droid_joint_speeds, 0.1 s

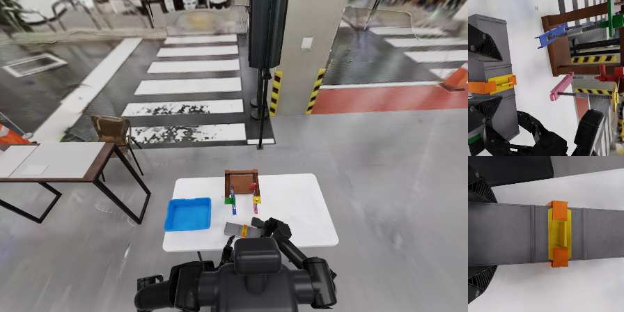R joints -7 -24 38 -111 39 54 70, 350 -81 38, 9 37 -92, 97 -24 0, 72. L joints 1 56 -69 -130 32 1 48, 292 54 144, 82 -37 -43, -41 -91 1, 44. Camera -84 47 1376, 65 1 -76, -2 -100 -3

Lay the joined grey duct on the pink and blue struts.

[0.00, 0.00, 0.00, 0.00, 0.00, 0.00, 0.00, 0.70, 0.00, 0.49, 0.12, -0.13, 0.12, -0.35, -0.22, 0.57]
